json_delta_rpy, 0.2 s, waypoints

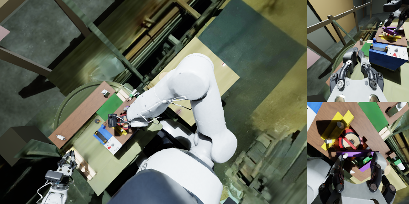R 338 -61 235, 23 26 -94, 74 -67 0, 81. L 420 270 300, 49 -87 -9, -87 -47 -17, 0. Camera 231 -151 1132, 7 -8 -99, -73 -68 0

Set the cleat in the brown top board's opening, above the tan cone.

{"right": {"position": {"x": -1.0, "y": -4.9, "z": -0.1}, "rotation": {"roll": 0.8, "pitch": -0.7, "yaw": 6.9}, "grip": 0.34}, "left": {"position": {"x": -0.2, "y": 0.0, "z": -0.2}, "rotation": {"roll": 0.0, "pitch": -0.1, "yaw": 0.0}}}
